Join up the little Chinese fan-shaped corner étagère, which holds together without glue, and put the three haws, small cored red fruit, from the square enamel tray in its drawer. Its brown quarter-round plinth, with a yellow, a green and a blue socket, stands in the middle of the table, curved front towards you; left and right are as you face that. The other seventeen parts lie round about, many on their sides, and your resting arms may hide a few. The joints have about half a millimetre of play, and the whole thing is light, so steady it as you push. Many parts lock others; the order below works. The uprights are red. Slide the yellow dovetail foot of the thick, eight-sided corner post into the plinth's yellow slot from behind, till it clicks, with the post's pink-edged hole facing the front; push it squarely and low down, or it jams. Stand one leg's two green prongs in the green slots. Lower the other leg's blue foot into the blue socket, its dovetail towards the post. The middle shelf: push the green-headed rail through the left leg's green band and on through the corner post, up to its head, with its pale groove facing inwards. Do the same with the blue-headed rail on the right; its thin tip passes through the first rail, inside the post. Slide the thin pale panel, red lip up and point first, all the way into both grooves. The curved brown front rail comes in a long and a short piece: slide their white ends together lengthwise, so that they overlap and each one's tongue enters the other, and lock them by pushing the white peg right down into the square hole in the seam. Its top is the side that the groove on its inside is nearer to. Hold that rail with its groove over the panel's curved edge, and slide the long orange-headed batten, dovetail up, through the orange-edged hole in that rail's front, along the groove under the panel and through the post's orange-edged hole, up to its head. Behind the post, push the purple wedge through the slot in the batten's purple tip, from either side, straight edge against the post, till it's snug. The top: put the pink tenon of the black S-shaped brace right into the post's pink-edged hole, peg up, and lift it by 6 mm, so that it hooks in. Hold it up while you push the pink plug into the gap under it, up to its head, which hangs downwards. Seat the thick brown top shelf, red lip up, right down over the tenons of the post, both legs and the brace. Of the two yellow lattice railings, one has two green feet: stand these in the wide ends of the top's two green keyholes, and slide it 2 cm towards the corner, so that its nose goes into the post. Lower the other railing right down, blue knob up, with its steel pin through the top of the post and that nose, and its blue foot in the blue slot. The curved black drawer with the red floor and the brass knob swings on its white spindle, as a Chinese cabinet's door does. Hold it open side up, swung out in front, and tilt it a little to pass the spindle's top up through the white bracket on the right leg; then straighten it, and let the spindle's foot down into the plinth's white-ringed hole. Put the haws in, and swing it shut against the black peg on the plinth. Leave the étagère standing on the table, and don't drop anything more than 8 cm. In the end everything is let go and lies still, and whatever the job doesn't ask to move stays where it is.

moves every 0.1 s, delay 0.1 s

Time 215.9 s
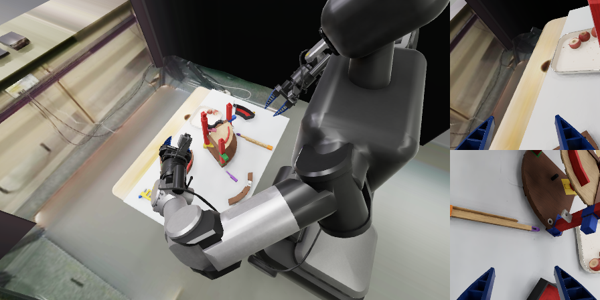C559 R556692415435566462424448540052e640588438 L454682368492535593589546490053e488613263

R510507499494511499500 L526517489494511501500
R510507498493512499500 L528519487493512501500
R510508498493512499500 L526518487494511501500
R509508498494512500500 L525518486494511500500
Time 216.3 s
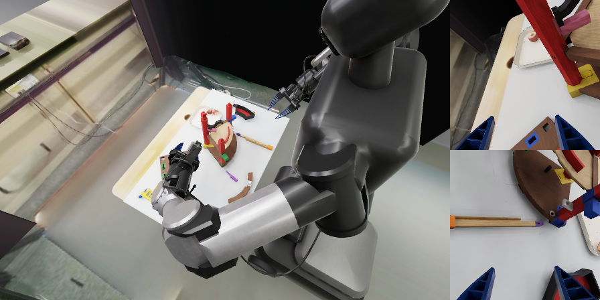C559 R559694414430563467431454556052e646591434 L465689364506543590584546472053e487610264

R508508498494512500500 L527520484492511499500
R508508497493512499500 L526519484493511500500
R508507497493512500500 L527516483494512499500
R508508496494512500500 L527517480493511498500
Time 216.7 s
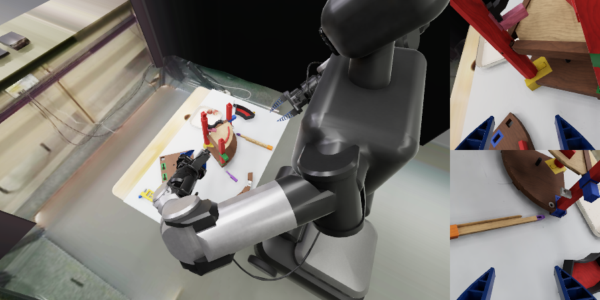C559 R562697412425560473442460571052e652596427 L475696357520551583578543455053e486609266

R507508495494512500500 L525517480493511499500e501502497
R506508495494512500500 L527516478493511498500e503505495
R506508494493512501500 L525514477494511497500
R506509494493512501500 L525513476494511497500
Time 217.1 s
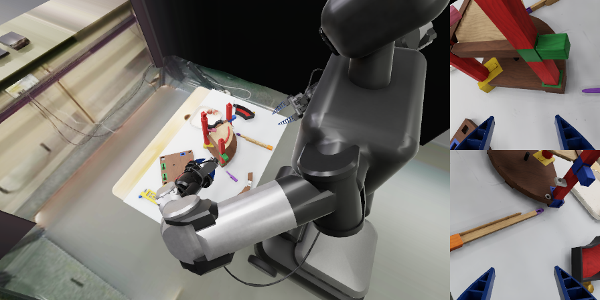C559 R564699410421557480455466583052e658601419 L486703349535558573570536438053e486609266

R505509493494512501500 L525513475493511497500
R505509492494512501500 L526511474493511496500e502505497
R505509492493513501500 L525511474494511496500e504508495
R505510491493513501500 L520512472493510496500
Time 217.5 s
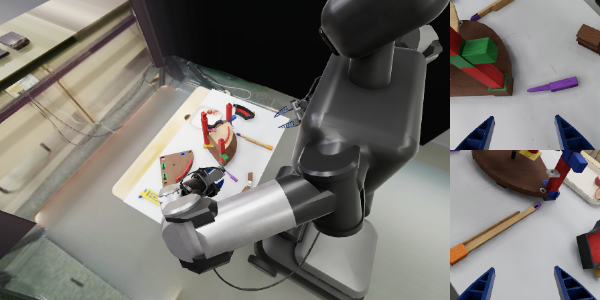C559 R566702407417554489470473592052e662606409 L496707339549563561560526424053e486609267

R504510490493513501500 L518513469491510496500
R503510490494512501500 L516511473492509497500
R503511489494512502500 L512512472491509499500e502505499
R503512487494514502500 L509514468488510499500e502506500
